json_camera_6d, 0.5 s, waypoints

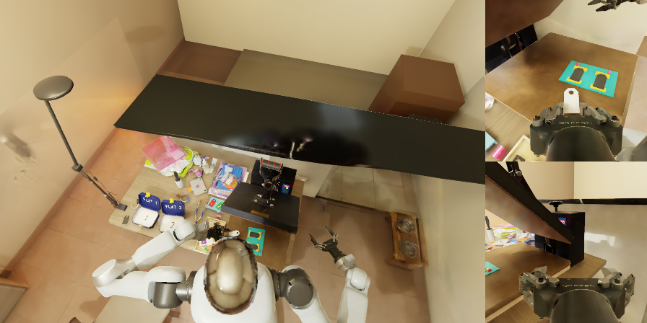R 409 374 1283, -40 -59 71, 91 -32 25, 102. L -62 409 1322, 75 23 62, 22 80 -56, 29. Camera 1455, 1 -56 -83
{"right": {"position": [0.409, 0.374, 1.283], "rotation": [-0.084, -0.743, -0.664, 0.914, -0.323, 0.246], "gripper": 0.102}, "left": {"position": [-0.062, 0.409, 1.322], "rotation": [0.627, -0.555, -0.547, 0.219, 0.799, -0.560], "gripper": 0.029}}

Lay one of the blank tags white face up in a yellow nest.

{"right": {"position": [0.409, 0.374, 1.283], "rotation": [-0.084, -0.743, -0.664, 0.914, -0.323, 0.246], "gripper": 0.102}, "left": {"position": [0.015, 0.402, 1.325], "rotation": [0.643, -0.385, -0.663, -0.089, 0.821, -0.563], "gripper": 0.018}}
